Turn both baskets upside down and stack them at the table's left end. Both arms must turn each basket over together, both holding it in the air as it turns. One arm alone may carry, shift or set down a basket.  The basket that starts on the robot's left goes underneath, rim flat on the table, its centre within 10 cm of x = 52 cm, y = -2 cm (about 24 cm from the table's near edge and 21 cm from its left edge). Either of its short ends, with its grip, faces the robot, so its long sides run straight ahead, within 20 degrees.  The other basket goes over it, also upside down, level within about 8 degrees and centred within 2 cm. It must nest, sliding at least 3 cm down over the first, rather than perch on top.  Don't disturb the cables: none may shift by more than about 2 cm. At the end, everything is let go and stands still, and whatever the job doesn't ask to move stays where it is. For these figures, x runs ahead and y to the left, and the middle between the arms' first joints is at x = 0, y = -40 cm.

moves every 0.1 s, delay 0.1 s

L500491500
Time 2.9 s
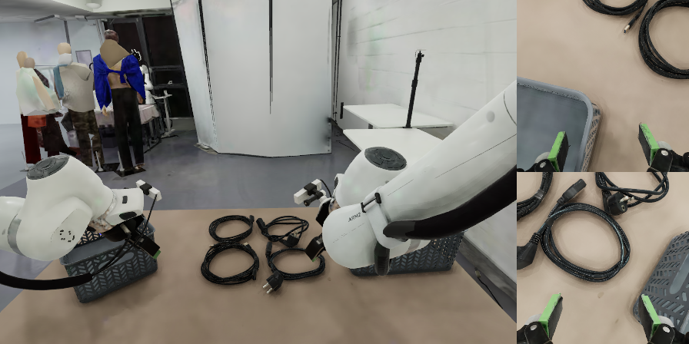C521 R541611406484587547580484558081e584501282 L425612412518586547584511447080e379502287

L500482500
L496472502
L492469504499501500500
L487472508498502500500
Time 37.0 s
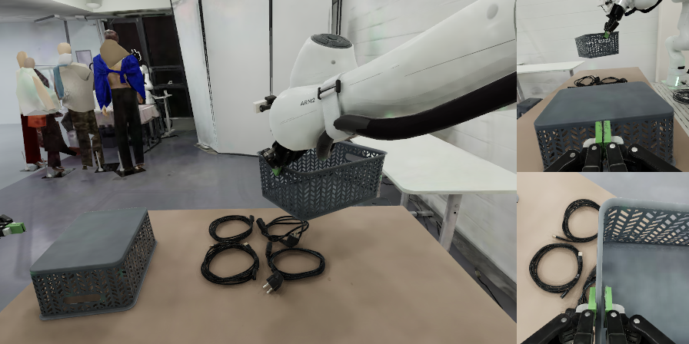C521 R509561423475583550585493553005e580501286 L346592414599500512512500401000e342528334

R406488501498476500496e476507547
R403491493498475500496e470511545
R401494487498474501496e464516542
R401498478499474501496e460520537
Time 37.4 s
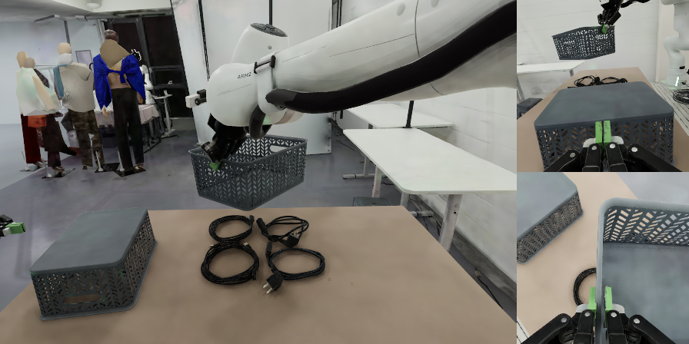C521 R469556422459584536559494580005e569505304 L346592414599500512512500401000e342528334

R403501470500475501496e457524531
R409504465500476501496e456526525
R416506460500476501496e456529520
R425508457501478501496e458530514
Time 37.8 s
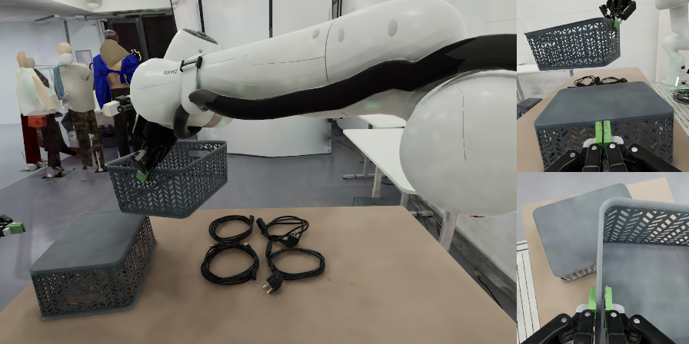C521 R428558407447583518524494597005e553514316 L346592414599500512512500401000e342528334

R435508457501480501496e463528508
R447509459501483501496e468526504
R458508465500486501496e474523502
R471506475501491501496e481517501
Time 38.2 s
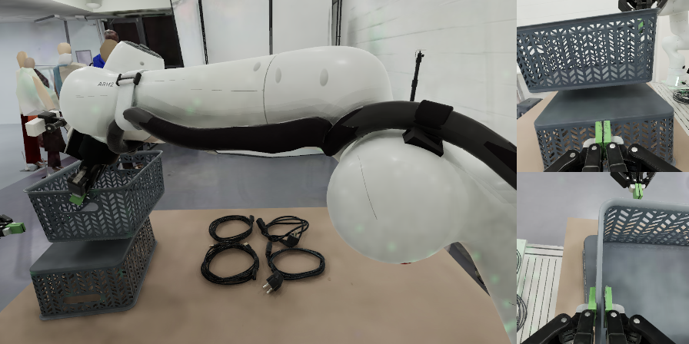C521 R401562388443582504495493600005e538524319 L346592414599500512512500401000e342528334

R485503487500495500496e490510501
R496500497e496504501
hold
hold
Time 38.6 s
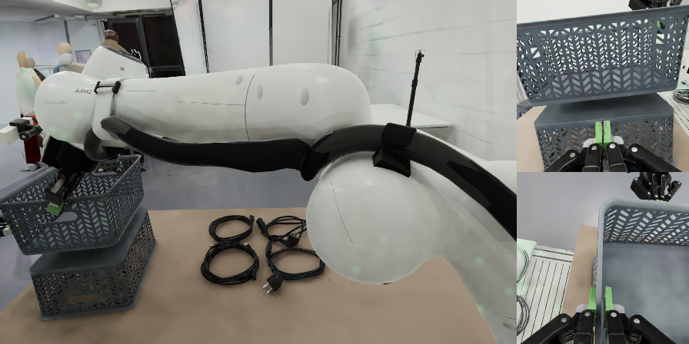C521 R395563383443582500489492599005e534529319 L346592414599500512512500401000e342528334

hold
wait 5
R500512500 L501500500
R500523500 L502500500
R500526500 L503500501
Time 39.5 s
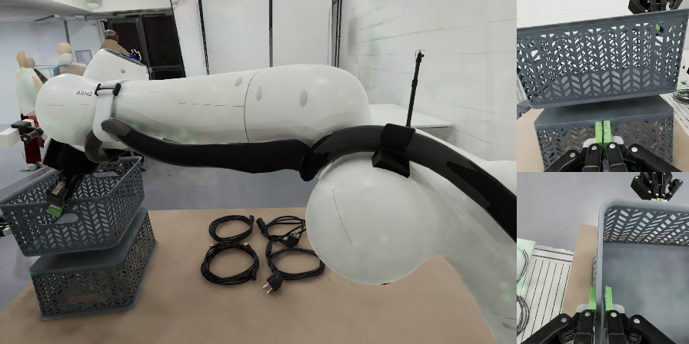C521 R395566383443582500489493599005e534529319 L346592414599500512512500401000e342528334

R500519499 L505500501
R501510499 L505500501
R501509499 L505500500
R501506499500500500524 L505500501
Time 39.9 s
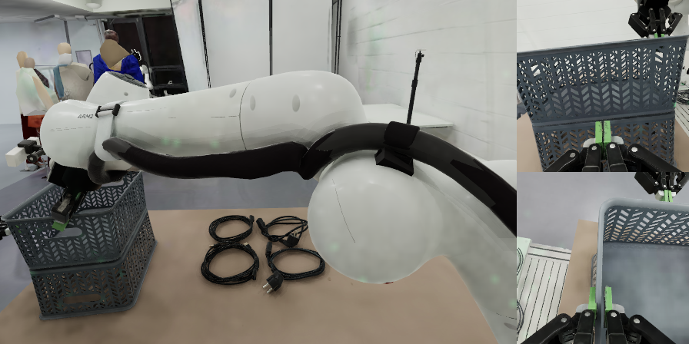C521 R395573383443582500489492599005e534528319 L347592414599500511511499401000e343527334

R501503499500500500524 L505500501
R502502499500500500522 L506500501
R501501499499500500513 L505500500
R502492499 L505501501
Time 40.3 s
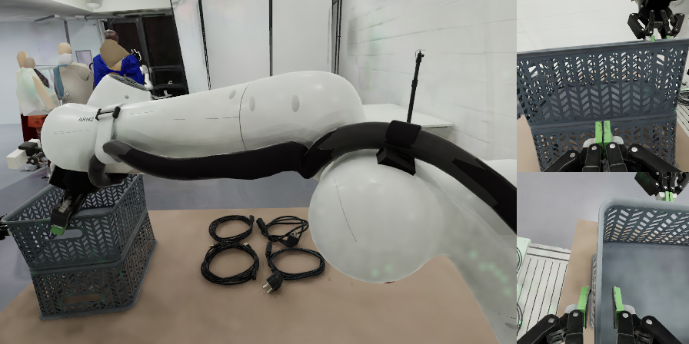C521 R395574383442582500489492599026e534528318 L349592414599500511511499401000e343527334

R504482499 L505501501
R512474502499500501500 L505501501
R519473505499500503500 L505500501
R516483504 L504500501
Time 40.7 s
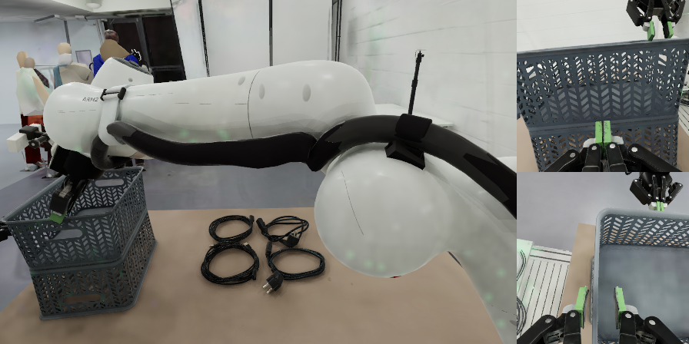C521 R398565384441580500489492599029e536526318 L350592414599500511511499401000e344526334

R520491505498499507471 L504500500
R523495509497499512471 L504500500
R528496512498500512475 L504500500
R527498509497499513485 L504501501
